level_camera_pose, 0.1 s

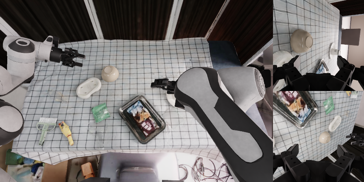R 89 558 255, -56 77 31, -80 -60 4, 85. L -313 684 483, 86 51 4, 51 -86 -1, 80. Camera 861, -2 92 40, 100 2 0
R522639314444577531420440504085 L422671371586551504551414499080

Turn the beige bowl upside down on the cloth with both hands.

L422672369585553501553415501080
